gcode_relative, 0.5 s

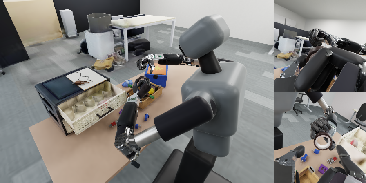R 382 -45 260, -52 81 -25, 74 58 34, 61, tips 23 3 163, 10 77 151, -2 34 79, -16 33 80, -26 24 71. L 360 10 231, 52 -82 24, -85 -47 24, 52, tips -23 7 164, -11 71 149, 2 34 81, 17 33 81, 27 23 72. Camera -56 613 679, 49 -64 -59, -80 -61 0

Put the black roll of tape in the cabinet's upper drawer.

T1 G91 G1 X0.3 Y-0.4 Z1.3 A0.2 B-0.1 C0.0 S68.8
T2 G91 G1 X5.1 Y16.5 Z34.1 A0.0 B0.0 C0.0 S0.1
